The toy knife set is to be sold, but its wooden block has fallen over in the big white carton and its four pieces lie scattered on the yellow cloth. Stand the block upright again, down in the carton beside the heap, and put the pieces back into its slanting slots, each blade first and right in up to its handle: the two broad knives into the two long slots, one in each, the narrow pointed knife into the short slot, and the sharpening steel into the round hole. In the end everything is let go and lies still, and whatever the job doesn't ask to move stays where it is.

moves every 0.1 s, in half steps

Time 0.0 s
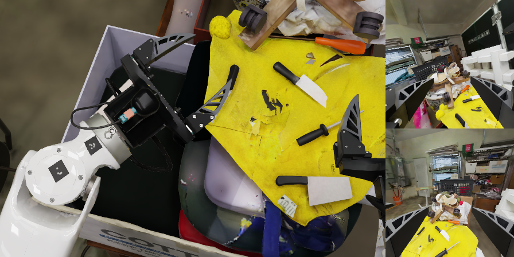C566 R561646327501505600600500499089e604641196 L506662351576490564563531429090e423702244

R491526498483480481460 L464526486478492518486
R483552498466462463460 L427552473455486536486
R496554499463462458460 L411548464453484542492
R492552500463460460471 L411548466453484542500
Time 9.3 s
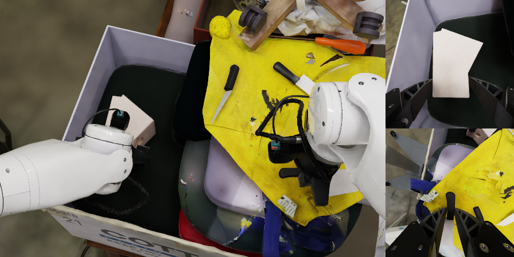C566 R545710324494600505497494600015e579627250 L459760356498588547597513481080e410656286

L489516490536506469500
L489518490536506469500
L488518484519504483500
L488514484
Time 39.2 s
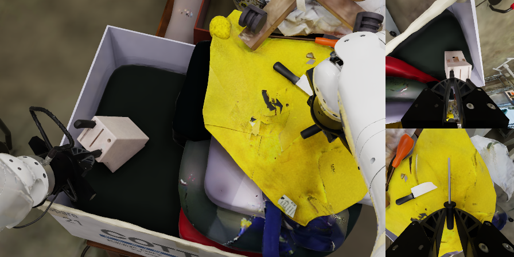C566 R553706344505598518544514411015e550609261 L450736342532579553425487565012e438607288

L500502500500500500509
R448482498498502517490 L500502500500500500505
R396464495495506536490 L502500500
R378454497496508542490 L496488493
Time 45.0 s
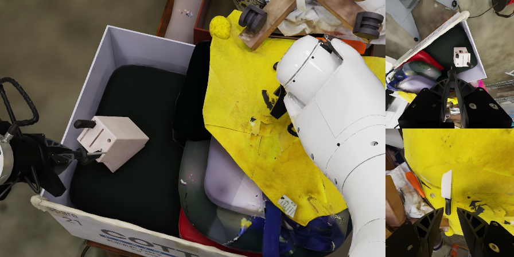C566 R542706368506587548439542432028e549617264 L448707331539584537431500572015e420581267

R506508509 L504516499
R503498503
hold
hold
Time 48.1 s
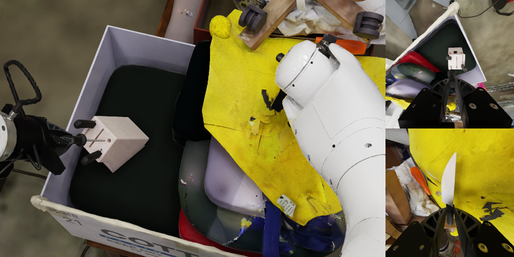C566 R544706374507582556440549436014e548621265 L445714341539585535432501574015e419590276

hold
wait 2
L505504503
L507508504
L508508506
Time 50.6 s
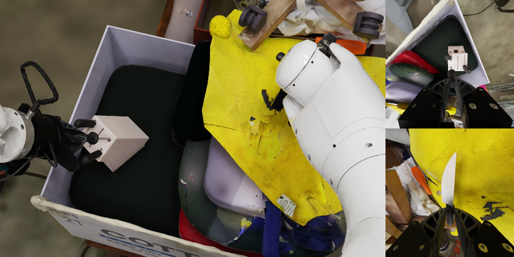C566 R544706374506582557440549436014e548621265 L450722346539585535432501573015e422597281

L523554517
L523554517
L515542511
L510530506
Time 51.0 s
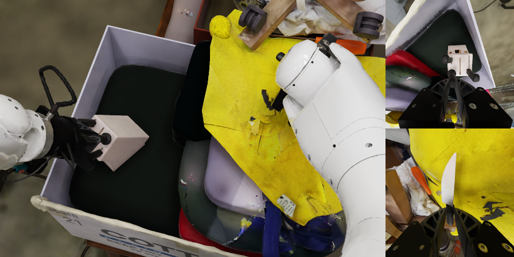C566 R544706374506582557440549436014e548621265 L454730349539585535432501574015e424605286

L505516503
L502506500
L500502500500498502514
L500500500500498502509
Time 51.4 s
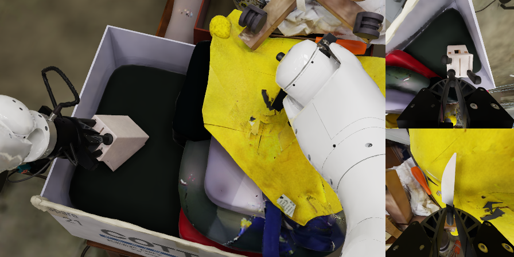C566 R544706374506582557440549436014e548621265 L454732350538585536432500573020e425606287

L501500496498500500505
hold
L493488496
L487476491
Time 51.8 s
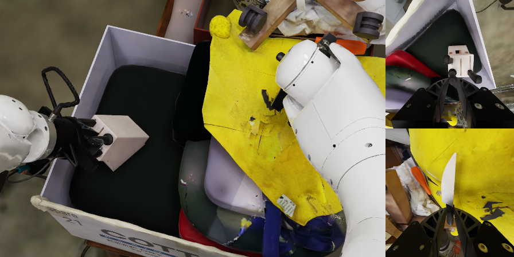C566 R544706374506582557440549436014e550619264 L454730349538586535432501573023e424604286

R461474475517482510490 L479456482
R421448447534464521490 L471440476
R410440425535458524490 L504408483493492489506
R409448423533458525490 L538382489486482477506
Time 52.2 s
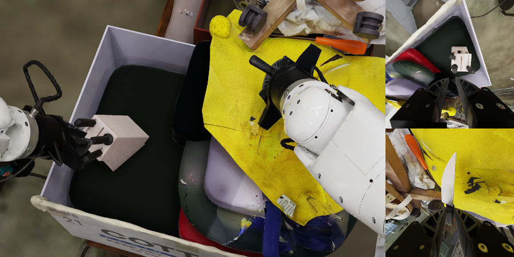C566 R528695365479565573450557435014e560608256 L452717344541585532429508570026e421594279

R413458429533460525490 L559368496489480472500e456436439
R415470430532460523490 L558368494489482472500e454446437
R420486433532462521490 L562372493487480470500
R423494437532464521490 L562378493487480470500
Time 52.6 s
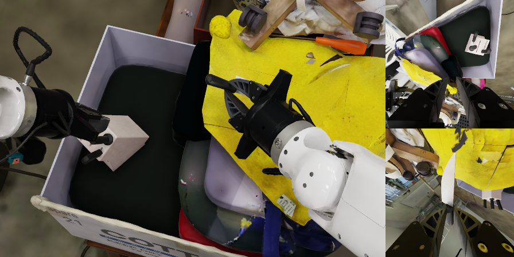C566 R509687352447538576459567438014e568608252 L464692342553579530423531556028e413584268

R422500435532462521490 L573404486483476465500
R423500437532462521490 L583426484478472460500
R458504465515480513490 L591456476473470455500
R492508492 L597470476472466451500e466524511
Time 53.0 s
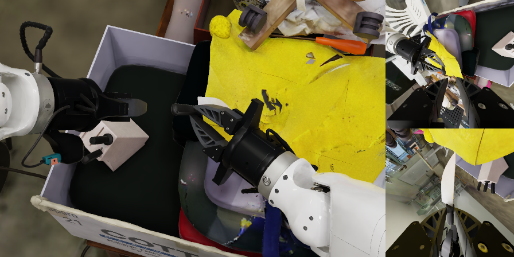C566 R498687343429519568463572442014e569615255 L482677339569565532427561531028e410582264

L557492480481482472500e474522511
L518502487494498491500
hold
hold
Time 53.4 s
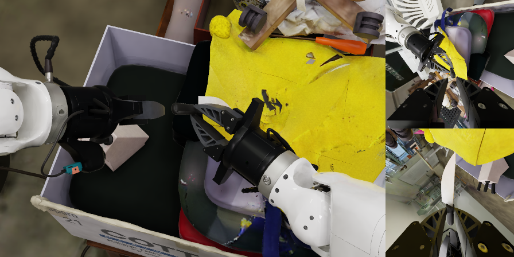C566 R498687343429519568463572442014e569615255 L487677337572561532431569524028e407584266

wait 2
L513514511498500500500
L525528525496500499500
L527532524
L524530515
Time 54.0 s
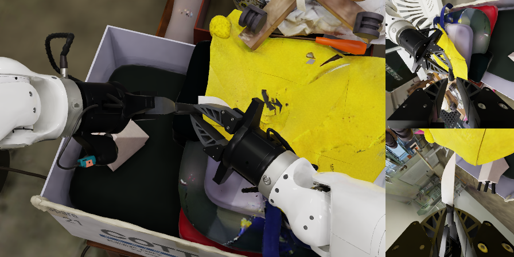C566 R498687343430519568463572442014e569615255 L491682341573561531432569523028e410587271

L524524513
L523522511
L514514505498500500472
L504504501498500500472
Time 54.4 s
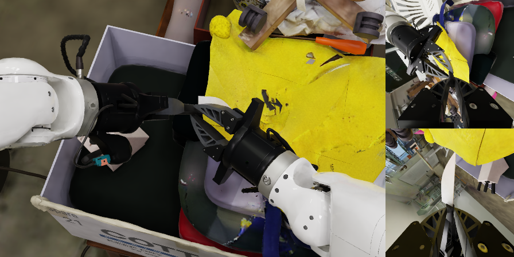C566 R498687343430519568463572442014e569615255 L495685342573561530432570523015e413590274

L499502502500500502485
L499502502500500502487
L499502502500500502487
L499502502500500502487
L498502500
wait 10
R500500500500500500520
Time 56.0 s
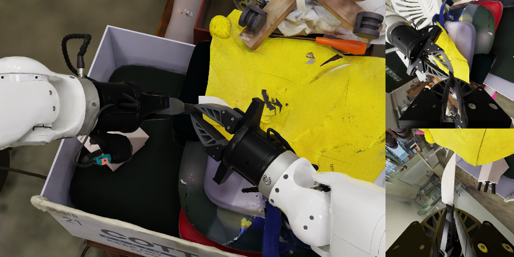C566 R498687343430519568463572442015e569615255 L495685342573562530432569523014e414589274

R500500500500500500520 L496502501
R500500500500500500514
R502504500 L504498499
R519500485 L504498499
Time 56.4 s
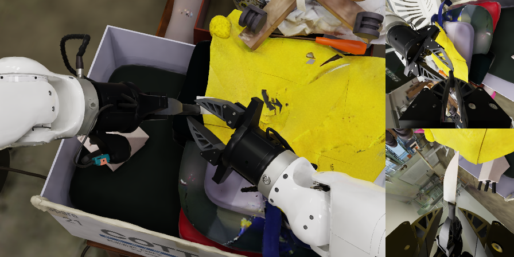C566 R498686342429519568463573442031e570615254 L494685342572562530431569523014e414590274

R534496469
R549490457
R556488449
R553478454 L452504481509510512490
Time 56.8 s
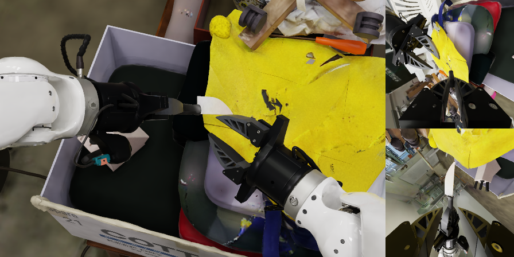C566 R507684333429519568463573442031e576610247 L493685341572563529431567525014e413589273

R544470460 L403510464520520524490
R540466461 L379508462523522527490
R540470461 L383506459523522527490
R525484477 L383506459526522529490e450476438
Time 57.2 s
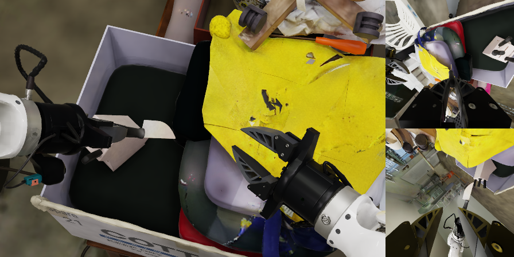C566 R515677326429519568463573442031e582605238 L470689333563572529425546548014e406583263

R508496492e513502486 L382506457526524529490e452480438
R499502496 L385504458525522527490
L385506458523522527490
R500504498 L389510459523522527490
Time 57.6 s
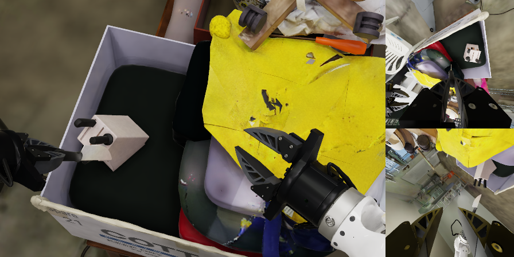C566 R515677326429519568463573442031e583605236 L446691324553579532430519568014e400579253

R500504498 L394512464523520525490
R500504498 L440530484513512518490
L484544504506504509490
L518558514
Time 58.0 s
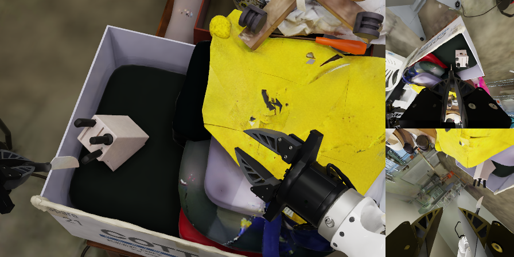C566 R515677326429519568463572442031e584605236 L436698322547581536434505575014e399579252

L531566519
L523542511
L506516499
hold
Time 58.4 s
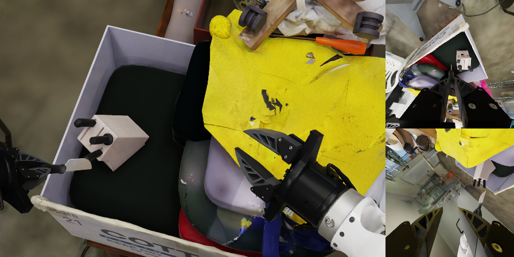C566 R515677326429519568463572442031e584605236 L440704324547581535434505575014e399584259

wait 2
L476500529
L454498555502500501490
L452506557
L464512546
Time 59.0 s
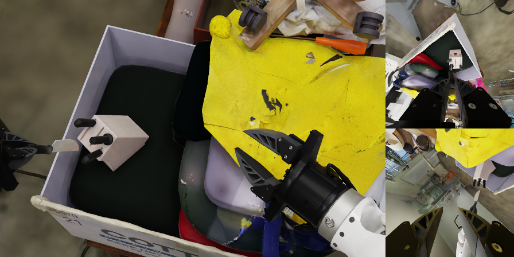C566 R515677326429519568463572442031e584605236 L432704334546581536434504575014e398587262

L487524532
L503534522
L510538514
L510536516
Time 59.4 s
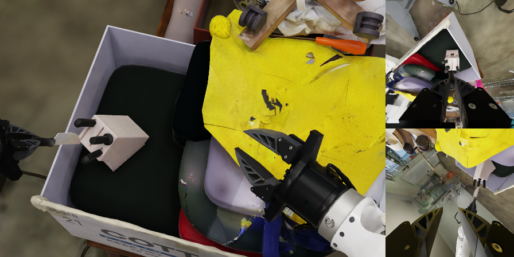C566 R515677326429519568463572442031e584605236 L432710339546581536434504575014e398592267

L512536516
L512536516
L507526511
L503516503
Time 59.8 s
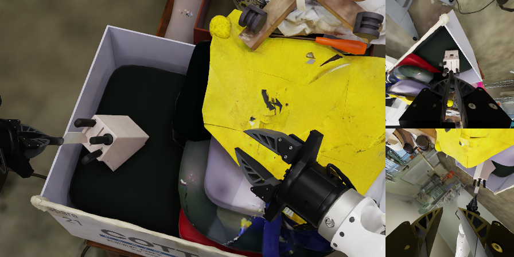C566 R515677326429519568463572442031e584605236 L434716341546581536434504575014e399596272

L502508501
L502504501
hold
hold
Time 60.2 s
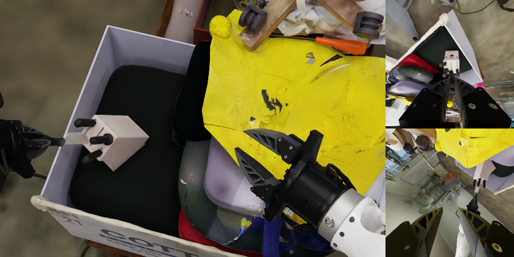C566 R515677326429519568463572442031e584605236 L435716341546581536434504575014e399597272

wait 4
L503504503
L505508505
L505510503
L504510501
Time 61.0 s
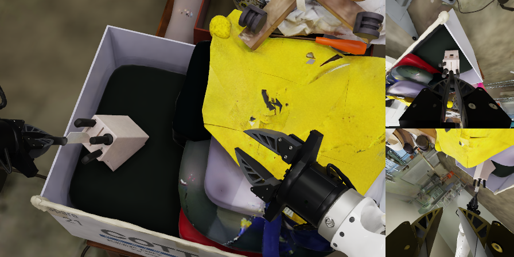C566 R515677326429519568463572442031e584605236 L435718342546581536434504575014e399598273

L505510503
L505512505
L503508503
L502508501
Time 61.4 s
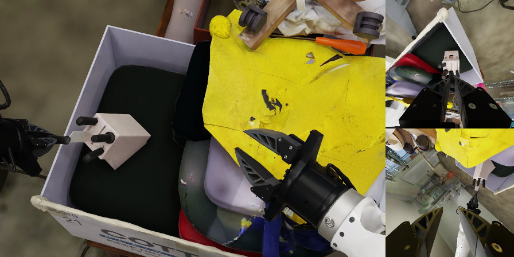C566 R515677326429519568463572442031e584605236 L436719343546581536434504575014e399600275

L502510501
L502510500
L501506498
hold
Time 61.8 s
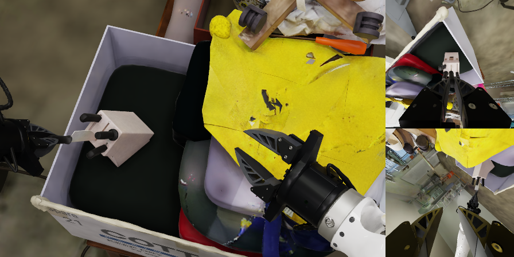C566 R515677326429519568463572442031e584605236 L437720344546581536434504575014e400600275

hold
hold
L492488492
L486476487
L481458480
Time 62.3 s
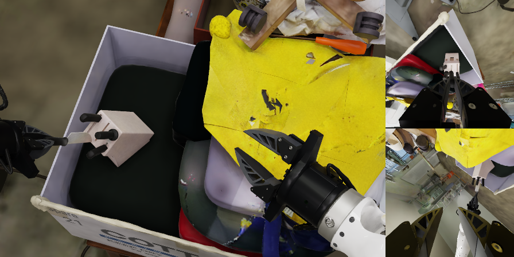C566 R515677326429519568463572442031e584605236 L435718341546581536434504575014e399598273

L481446474
L505448464500500502490
L532454455501500504490
L547458447499502504490
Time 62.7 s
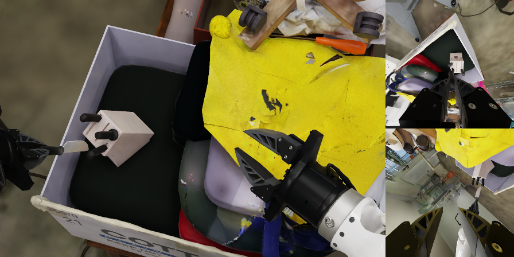C566 R515677326429519568463572442031e584605236 L437709333544582535434504575014e399589266

L545460448
L526474471
L506488492
hold
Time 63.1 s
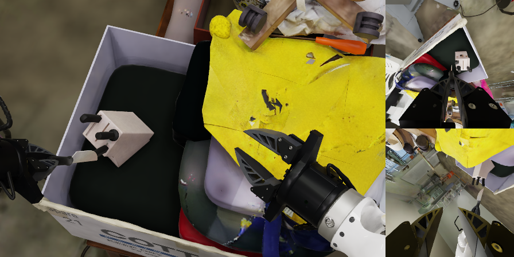C566 R515677326429519568463572442031e584605236 L442705328544583535435503576014e401584262

hold
hold
L477498524498498499490
L455498550
L455506558498498499490
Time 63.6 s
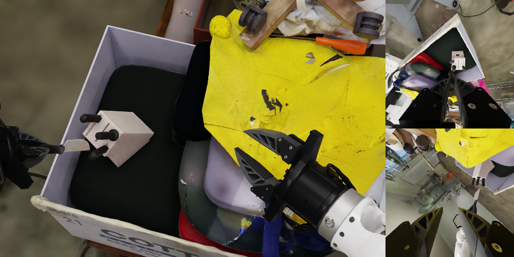C566 R515677326429519568463572442031e584605236 L437704334545583534434505575014e400586263

L466514545
L489524531
L503534522
L512536516
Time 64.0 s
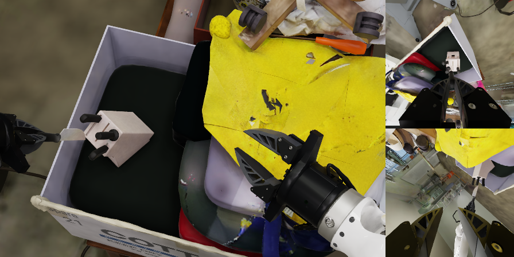C566 R515677326429519568463572442031e584605236 L435709340545583533434505575014e400592269

L510536516
L511536518
L511536518
L509524510
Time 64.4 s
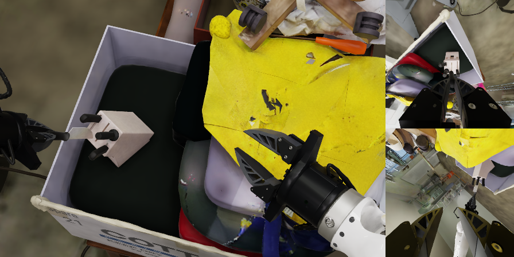C566 R515677326429519568463572442031e584605236 L437716343545583533434506575014e401597274

L505514505
L503506505
L503502503
hold
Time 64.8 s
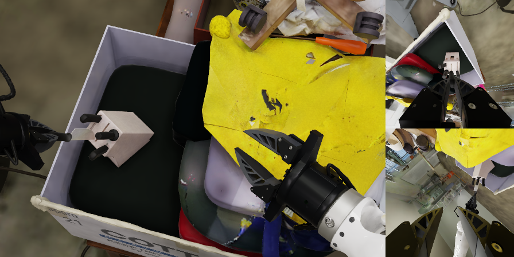C566 R515677326429519568463572442031e584605236 L437717344545583533434506575014e402598275

L502500501
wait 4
L505504503
L508508506
L505510505
L503508503
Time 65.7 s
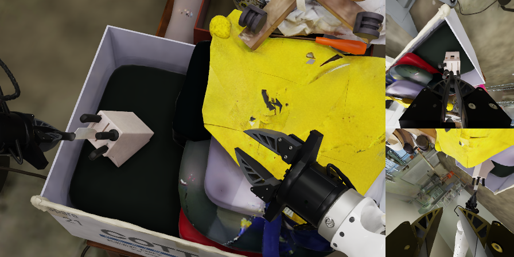C566 R515677326429519568463572442031e584605236 L439718345545583533434506575014e402599276

L505508503
L505510505
L505510505
L503510503
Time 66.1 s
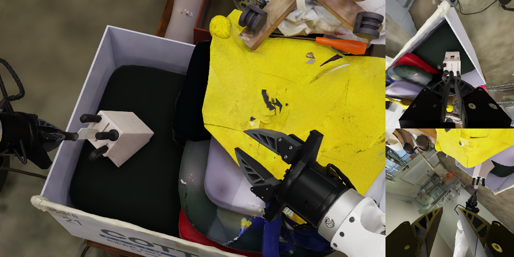C566 R515677326429519568463572442031e584605236 L440720346545583533434506575014e403601277

L501506504
hold
hold
hold
hold
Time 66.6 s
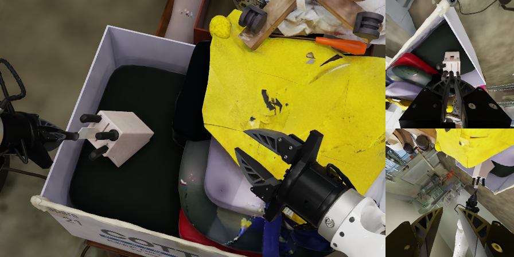C566 R515677326429519568463572442031e584605236 L440721346545583533434506575014e403601278

L504508501500496500490
L509514502500494500490
L514528507
L517540512
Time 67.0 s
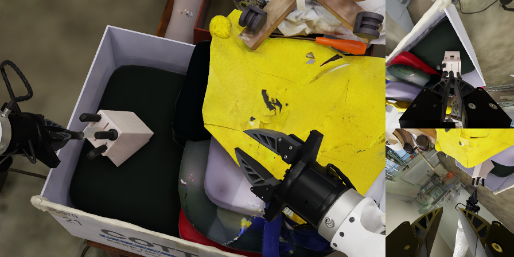C566 R515677326429519568463572442031e584605236 L442724348544583535432505573014e405604280

L518546514
L518546514
L516544515
L515542513
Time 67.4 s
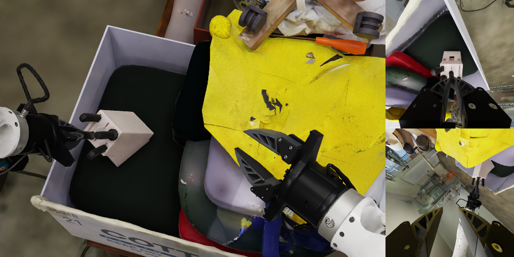C566 R515677326429519568463572442031e584605236 L446733351544583535432506573014e408611285

L510532508
L508522506
L503512503
L502506500
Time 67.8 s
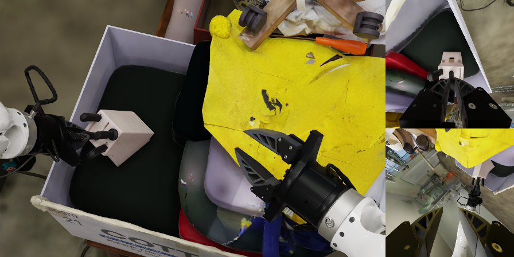C566 R515677326429519568463572442031e584605236 L447736353544583535432505573014e410615287

L500502498500500500514
L500502498500500500509
L500502498500500500505
hold
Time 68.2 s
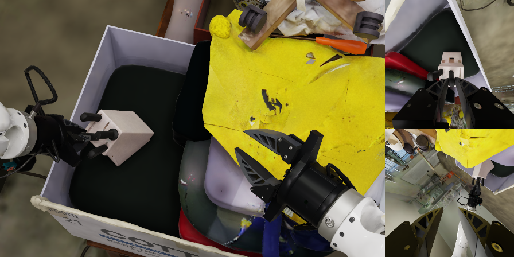C566 R515677326429519568463572442031e584605236 L447736353544583535432505573022e409614286

L492490494
L487478489
L476456487
L471440482
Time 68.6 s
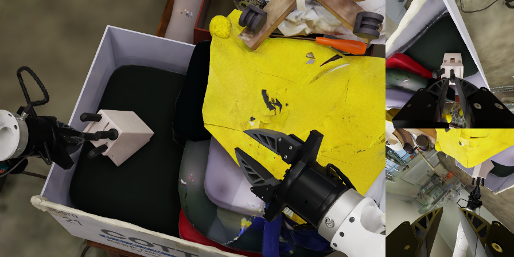C566 R515677326429519568463572442031e584605236 L444731349544583534432506573022e407610284

L471430484502498500528
L476428487502498500528
L479426489502500500517
L479426491e470454454
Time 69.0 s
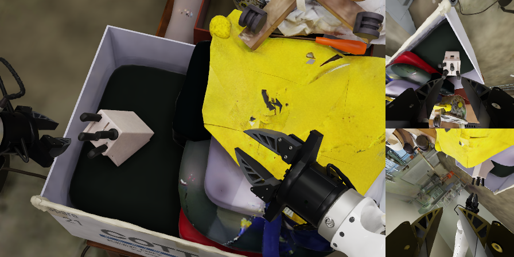C566 R515677326429519568463572442031e584605236 L439718346544583534432506573049e403600277

L487452497e478474468
L499480502
hold
hold
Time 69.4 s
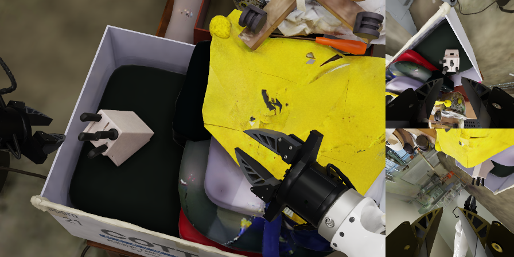C566 R515677326429519568463572442031e584605236 L439714346544583535432505573050e401597273

hold
hold
hold
hold
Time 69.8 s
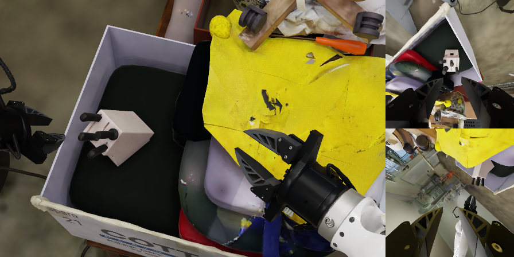C566 R515677326429519568463572442031e584605236 L438714346544583535432505573050e400597273

hold
hold
hold
hold
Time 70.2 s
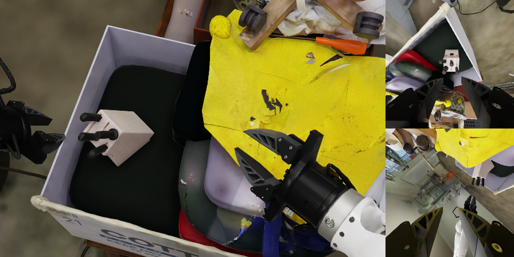C566 R515677326429519568463572442031e584605236 L438714346544583535432505573050e400597273

hold
hold
hold
hold
